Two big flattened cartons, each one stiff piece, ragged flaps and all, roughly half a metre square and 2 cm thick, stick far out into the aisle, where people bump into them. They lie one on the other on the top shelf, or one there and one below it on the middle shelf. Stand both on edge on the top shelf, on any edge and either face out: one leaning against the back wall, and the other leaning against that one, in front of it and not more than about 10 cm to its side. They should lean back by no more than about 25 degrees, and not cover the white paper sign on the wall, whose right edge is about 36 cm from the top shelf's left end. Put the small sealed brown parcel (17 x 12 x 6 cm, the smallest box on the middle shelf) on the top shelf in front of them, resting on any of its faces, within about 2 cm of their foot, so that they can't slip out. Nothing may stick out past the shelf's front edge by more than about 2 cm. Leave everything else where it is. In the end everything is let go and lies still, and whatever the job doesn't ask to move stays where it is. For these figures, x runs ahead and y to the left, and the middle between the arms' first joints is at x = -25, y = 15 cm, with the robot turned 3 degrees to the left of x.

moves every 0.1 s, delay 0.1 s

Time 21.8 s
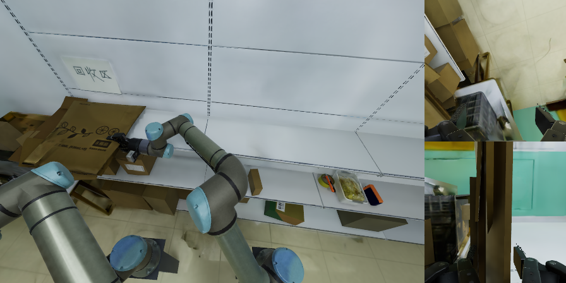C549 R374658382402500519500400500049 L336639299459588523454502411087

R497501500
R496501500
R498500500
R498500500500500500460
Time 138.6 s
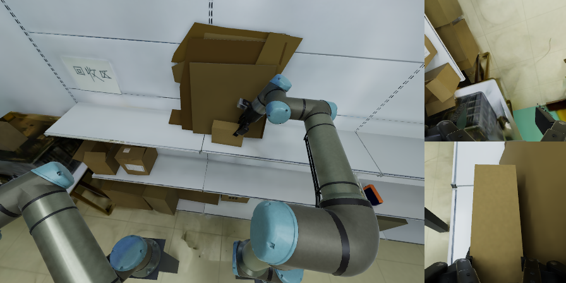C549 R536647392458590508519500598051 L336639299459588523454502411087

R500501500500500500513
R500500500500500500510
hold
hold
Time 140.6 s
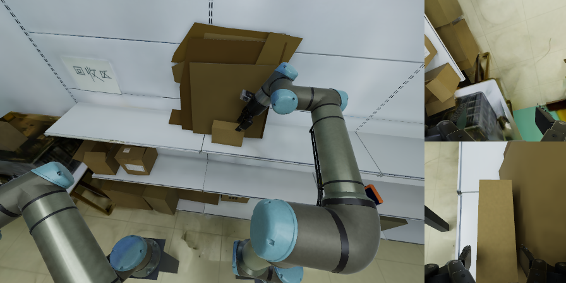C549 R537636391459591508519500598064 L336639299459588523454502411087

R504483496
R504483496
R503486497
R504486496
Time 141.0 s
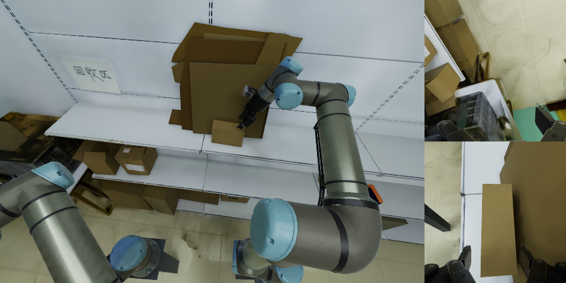C549 R538630390459591508519500598064 L336639299459588523454502411087

R504486495
R505484494
R504484493
R504484493
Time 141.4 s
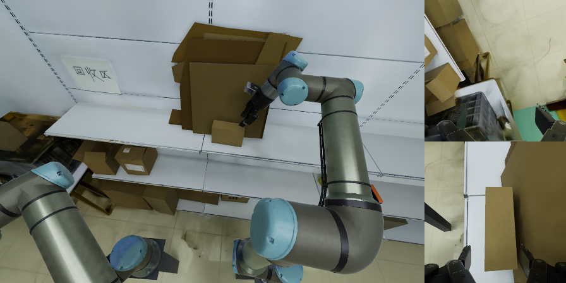C549 R540625388459591508519500598064 L336639299459588523454502411087

R504484493
R504487495
R503492497
R501497499
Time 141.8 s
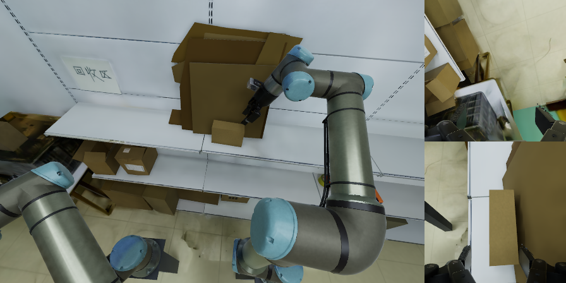C549 R541621386459591508519500598064 L336639299459588523454502411087

hold
hold
hold
hold
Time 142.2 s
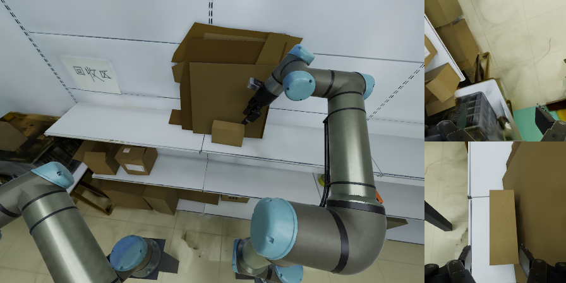C549 R541620386459591508519500598064 L336639299459588523454502411087

hold
hold
hold
hold
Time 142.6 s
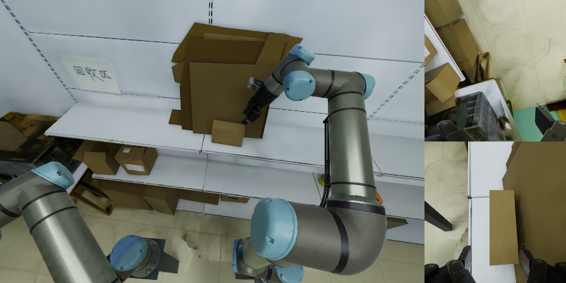C549 R541620386459591508519500598064 L336639299459588523454502411087

hold
hold
hold
hold
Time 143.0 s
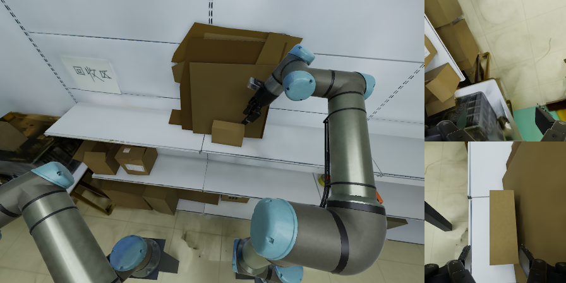C549 R541620386459591508519500598064 L336639299459588523454502411087

done
